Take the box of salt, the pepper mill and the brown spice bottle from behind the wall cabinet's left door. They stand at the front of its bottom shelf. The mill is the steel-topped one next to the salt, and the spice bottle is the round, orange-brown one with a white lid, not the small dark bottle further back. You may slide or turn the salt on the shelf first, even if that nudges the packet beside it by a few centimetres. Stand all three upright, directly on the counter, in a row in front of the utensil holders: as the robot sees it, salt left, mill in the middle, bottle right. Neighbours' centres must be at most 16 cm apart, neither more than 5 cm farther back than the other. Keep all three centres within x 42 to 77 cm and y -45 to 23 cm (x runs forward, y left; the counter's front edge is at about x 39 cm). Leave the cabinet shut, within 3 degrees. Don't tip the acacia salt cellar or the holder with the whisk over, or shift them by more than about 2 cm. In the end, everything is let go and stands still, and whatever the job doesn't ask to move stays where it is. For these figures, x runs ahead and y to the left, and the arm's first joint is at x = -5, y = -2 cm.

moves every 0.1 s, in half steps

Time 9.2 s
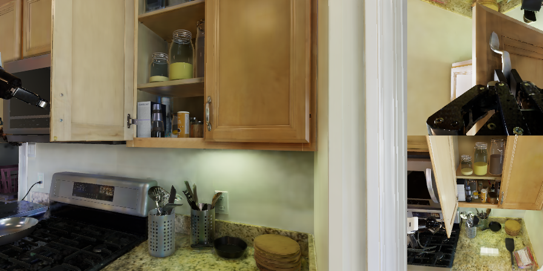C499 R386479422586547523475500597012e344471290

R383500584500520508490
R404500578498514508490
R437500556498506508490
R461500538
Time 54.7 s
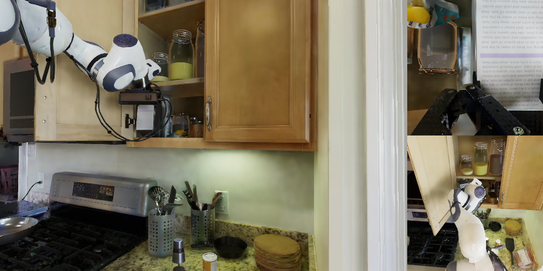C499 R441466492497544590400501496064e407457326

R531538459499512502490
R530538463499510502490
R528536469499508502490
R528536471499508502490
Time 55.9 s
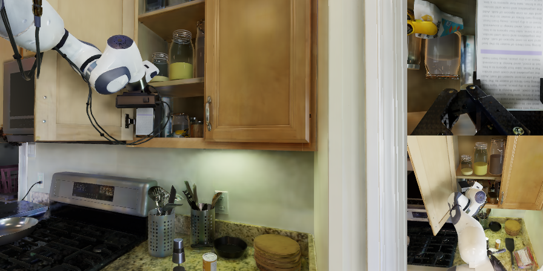C499 R442469486499543590400502498063e405454320

R524532489498506506490
R524530490499506504490
R521528494
R518524497
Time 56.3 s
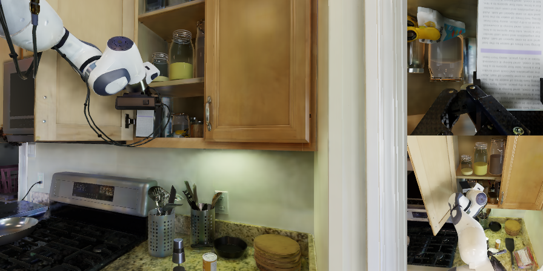C499 R443471484499543590400500500063e405454319

R515520500
R515520500
R515520500496502499524
R515520500496502499524
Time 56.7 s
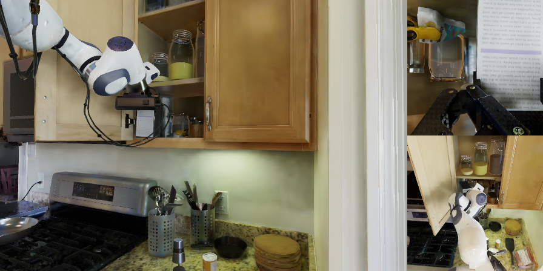C499 R443471484500543590400499500067e405454319

R515520500496502499524
R515514500498502499517
R505488506492502498507
R493470510486500498500
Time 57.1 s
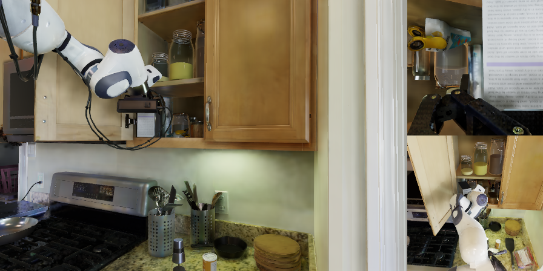C499 R445474483501546589400500501087e405454319

R487450515473500500500
R482432518461500503500
R484432531463502504500
R488438547468504503500
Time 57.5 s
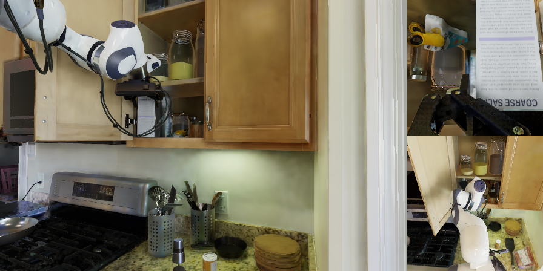C499 R443466483500560580400500500087e407455322

R493464565479504500500
R497482579487502500500
R499494581494502500500
R500498577
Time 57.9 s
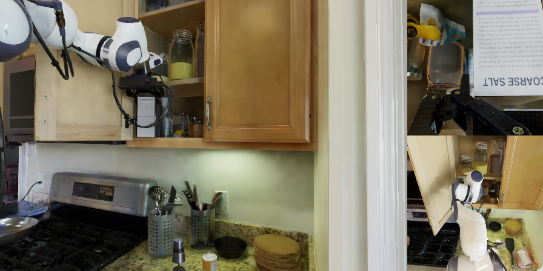C499 R443464491500565576400499500087e409460332

R500494556
R497488537
R494490521
R492490512
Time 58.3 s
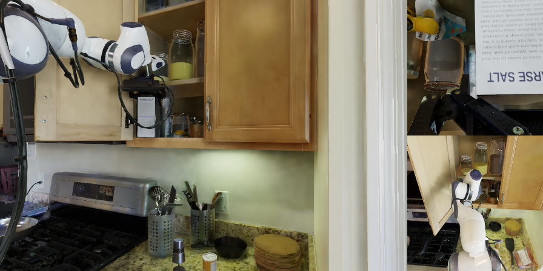C499 R443464496500564576400499500087e411465339

R493490508496504499460
R492490506496504499460
R494490507499502498460
R494498505498502499460
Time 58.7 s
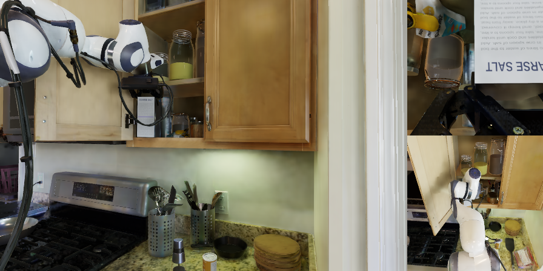C499 R443463496501565576400500501066e411466340

R496504505498502499460
R498504506498502499460
R498504506500500500460
R498504506500500500460
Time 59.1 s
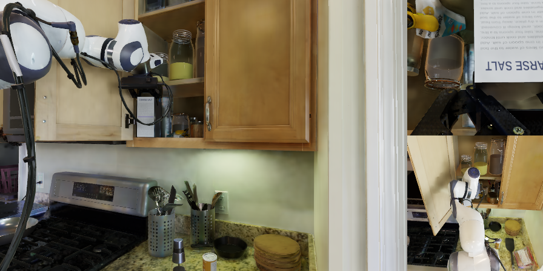C499 R443463496502566575400500502064e411466341

R499504504
R499504502
R499504502
R499504502
R500490494
R500476487
